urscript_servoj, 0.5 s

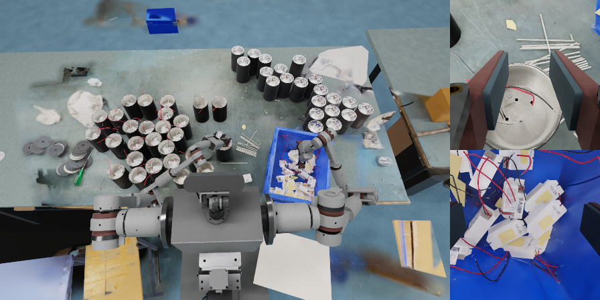R joints 131 -48 -103 -118 55 125 -56, 393 -414 196, 27 -2 -96, 96 -2 27, 78. L joints -108 -95 153 -114 6 84 -25, 514 -43 214, 55 -48 -68, -66 -75 0, 32. Camera -192 -24 1414, 47 -1 -88, -3 -100 -1
servoj([2.2820, -0.8433, -1.7925, -2.0513, 0.9545, 2.1744, -0.9826]) # right
rq_move(2) # right
servoj([-1.8890, -1.6664, 2.6702, -1.9925, 0.1019, 1.4697, -0.4338]) # left
rq_move(151) # left

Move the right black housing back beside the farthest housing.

servoj([2.2734, -0.8388, -1.7906, -2.0538, 0.9546, 2.1699, -0.9824]) # right
servoj([-1.8196, -1.7022, 2.6969, -2.0186, 0.1658, 1.4704, -0.3983]) # left
rq_move(148) # left
